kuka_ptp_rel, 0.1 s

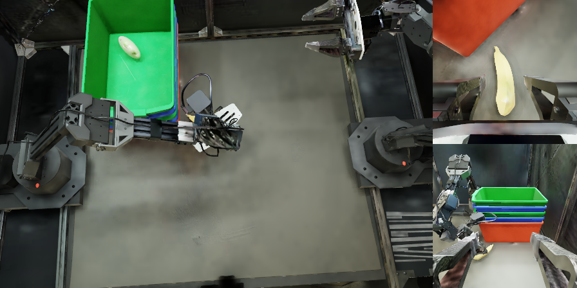R joints -80 -25 46 82 76 72, 213 -219 319, 1 98 -19, 100 -1 -1, 65. L joints -1 39 -13 32 86 -137, 110 31 47, 51 31 -80, 62 -78 9, 53. Camera -285 9 1061, 31 -1 -95, -6 -100 -1

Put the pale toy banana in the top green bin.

L: PTP_REL {A1 0.01, A2 0.08, A3 0.27, A4 0.02, A5 -0.32, A6 -0.20}
L: GRIP(53.3)
